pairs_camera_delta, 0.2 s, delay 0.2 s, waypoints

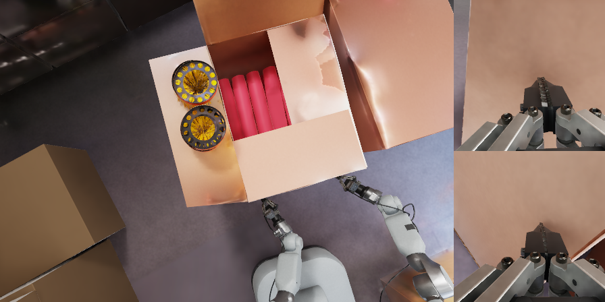R 567 118 1353, -68 -49 54, 45 -87 -22, 0. L 181 229 1364, -47 -77 44, 70 -63 -35, 0. Camera 1794, 0 -8 -100

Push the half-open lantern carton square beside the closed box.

R: position x=+4 y=-25 z=-21 rotation rx=+0.3 ry=-0.2 rz=+0.2 | L: position x=+12 y=-22 z=-20 rotation rx=+0.6 ry=+0.1 rz=+0.2
